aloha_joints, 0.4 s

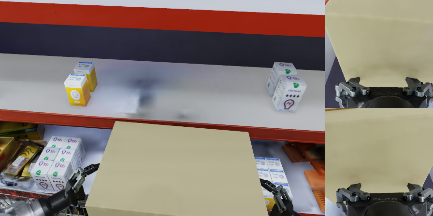R joints 5 -23 -63 126 -18 23 27, 406 -263 278, 77 63 -5, 7 -1 100, 101. L joints 10 5 39 -123 13 -21 -17, 454 159 282, 63 -77 -6, -7 2 -100, 101. Camera 2 11 913, 77 -3 -63, -2 -100 2
[0.176, 0.079, 0.685, -2.140, 0.229, -0.363, -0.302, 1.00, 0.086, -0.401, -1.097, 2.197, -0.321, 0.408, 0.468, 1.00]

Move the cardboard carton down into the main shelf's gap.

[0.252, -0.034, 0.763, -2.089, 0.388, -0.365, -0.459, 1.00, 0.039, -0.251, -1.227, 2.152, -0.464, 0.330, 0.643, 1.00]
